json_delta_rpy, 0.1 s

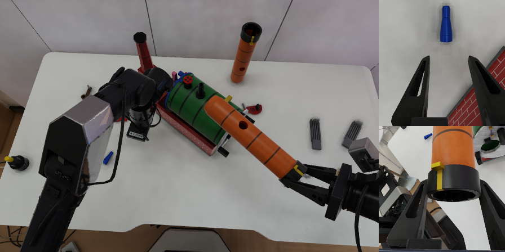R 249 -191 259, 42 81 -42, 64 -59 -49, 54. L 412 156 64, 4 14 -99, 98 -21 1, 44. Camera 146 11 729, 39 1 -92, 4 -100 0

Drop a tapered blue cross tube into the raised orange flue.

{"right": {"grip": 0.13}, "left": {"position": {"x": -0.3, "y": 0.4, "z": -0.2}, "grip": 0.44}}
